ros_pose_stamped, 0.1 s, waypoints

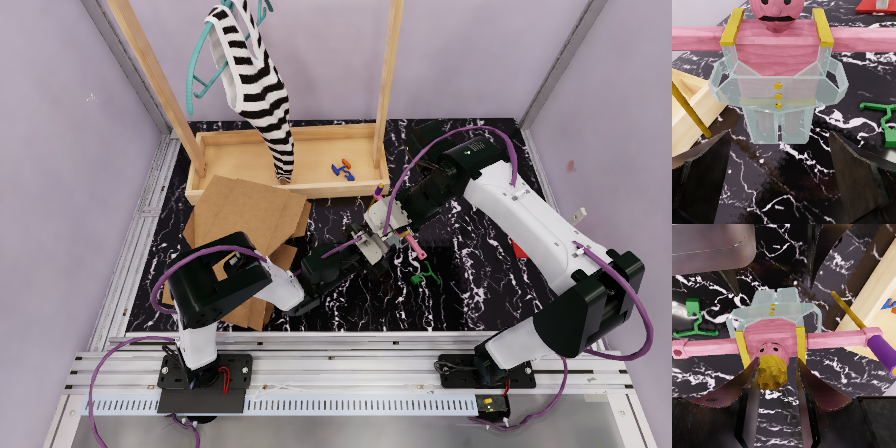R 275 -127 204, 5 42 -91, 81 51 28, 28. L 279 -84 108, 61 -79 -5, -76 -57 -29, 81. Camera -118 7 853, 51 2 -86, 0 -100 -2
right_pose: {position: {x: 0.2752, y: -0.1273, z: 0.2036}, orientation: {x: -0.451, y: -0.866, z: -0.200, w: 0.076}}
right_gripper: {position: 0.0281}
left_pose: {position: {x: 0.2795, y: -0.0839, z: 0.1081}, orientation: {x: 0.597, y: -0.412, z: 0.657, w: 0.207}}
left_gripper: {position: 0.0814}

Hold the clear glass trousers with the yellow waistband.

right_pose: {position: {x: 0.2740, y: -0.1271, z: 0.2007}, orientation: {x: -0.452, y: -0.867, z: -0.196, w: 0.078}}
right_gripper: {position: 0.0094}
left_pose: {position: {x: 0.2876, y: -0.0941, z: 0.0990}, orientation: {x: 0.612, y: -0.422, z: 0.638, w: 0.203}}
